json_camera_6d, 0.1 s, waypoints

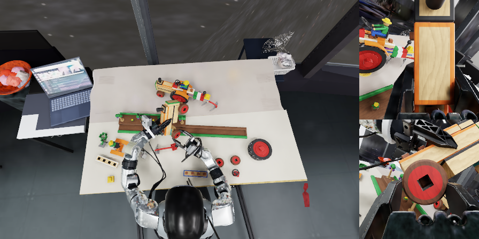R -11 77 910, -81 -58 -4, 58 -80 -17, 51. L -57 -6 880, 76 -61 22, 56 45 -69, 31. Camera 1031, -2 -37 -93
{"right": {"position": [-0.011, 0.077, 0.910], "rotation": [-0.063, 0.160, -0.985, 0.576, -0.800, -0.167], "gripper": 0.051}, "left": {"position": [-0.057, -0.006, 0.880], "rotation": [-0.327, -0.648, -0.688, 0.564, 0.451, -0.692], "gripper": 0.031}}

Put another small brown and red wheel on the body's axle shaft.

{"right": {"position": [-0.014, 0.075, 0.906], "rotation": [-0.066, 0.150, -0.986, 0.577, -0.801, -0.160], "gripper": 0.038}, "left": {"position": [-0.057, -0.006, 0.880], "rotation": [-0.326, -0.651, -0.686, 0.559, 0.452, -0.695], "gripper": 0.018}}
